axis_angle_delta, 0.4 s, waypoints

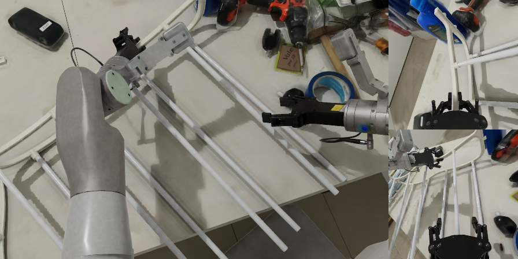R 338 -145 116, 76 38 -53, 12 -88 -46, 70. L 641 -27 107, 54 -61 -58, -76 -6 -65, 14. Camera 191 195 800, 30 -25 -92, -64 -76 0

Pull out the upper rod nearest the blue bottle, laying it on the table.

right position: -0.2 0.1 -0.2; rotation: 0.06 0.96 -0.27 0.3; gripper: 6.7
left position: 0.0 0.0 0.0; rotation: -0.24 -0.46 -0.85 0.1; gripper: 0.0
